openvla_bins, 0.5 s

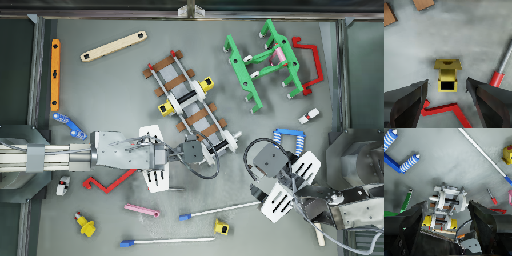R 163 104 686, -33 -14 93, -66 74 -12, 67. L -95 83 795, 0 13 99, 19 97 -13, 43. Camera 845, 1 -13 -99

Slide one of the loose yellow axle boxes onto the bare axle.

128 128 128 128 128 128 255 128 129 138 128 128 128 166
